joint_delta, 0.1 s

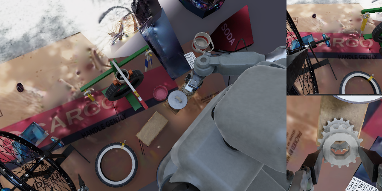R joints -83 36 8 118 -46 -25 -71, 193 -285 130, -1 0 -100, 98 18 -1, 54. L joints 135 -52 -110 -122 -51 33 51, 300 451 519, 75 -31 -58, -38 -92 -1, 101. Camera 152 191 1365, 17 -19 -97, -75 -66 0

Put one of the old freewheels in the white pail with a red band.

R476446564541554502483476
